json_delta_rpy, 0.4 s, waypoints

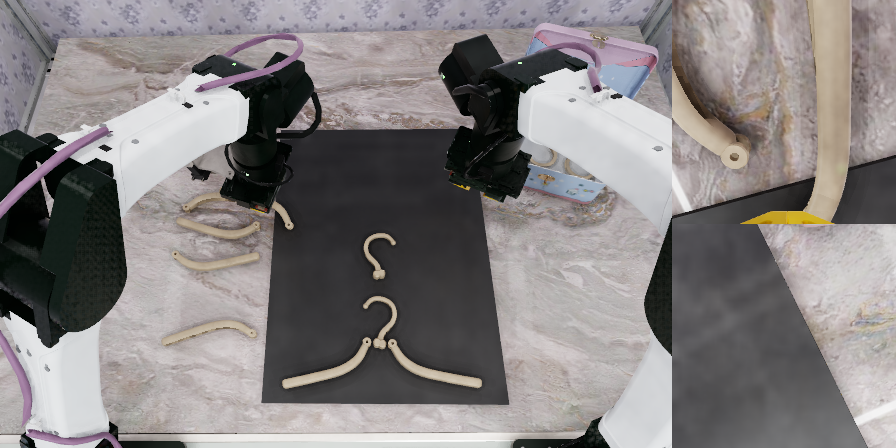R 362 -190 90, 14 -11 -98, -46 -89 3, 21. L 363 126 60, 4 11 -99, 95 -30 0, 0. Camera 1 -1 704, 44 2 -90, 0 -100 -2

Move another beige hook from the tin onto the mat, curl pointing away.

{"right": {"position": {"x": 41.1, "y": -78.4, "z": 19.3}, "rotation": {"roll": -0.7, "pitch": -14.8, "yaw": -13.6}}, "left": {"position": {"x": 12.7, "y": 6.2, "z": 7.1}, "rotation": {"roll": 2.7, "pitch": -6.0, "yaw": 2.0}, "grip": 0.15}}
